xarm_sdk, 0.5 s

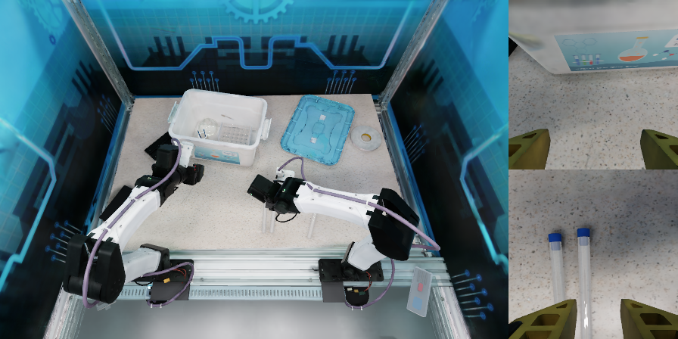R 211 -82 96, 44 -6 -89, -15 -99 -1, 26. L 320 227 132, 68 -16 -71, -23 -97 0, 58. Camera -165 2 959, 50 0 -87, 0 -100 0
right.set_servo_cartesian([210.8, -82.2, 96.1, -179.4, -26.5, -8.9])
right.set_gripper_position(240)
left.set_servo_cartesian([320.0, 226.6, 131.7, -179.8, -44.6, -13.7])
left.set_gripper_position(530)

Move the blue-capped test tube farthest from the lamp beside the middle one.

right.set_servo_cartesian([210.0, -57.7, 81.4, -177.2, -26.4, -8.5])
right.set_gripper_position(234)
left.set_gripper_position(528)
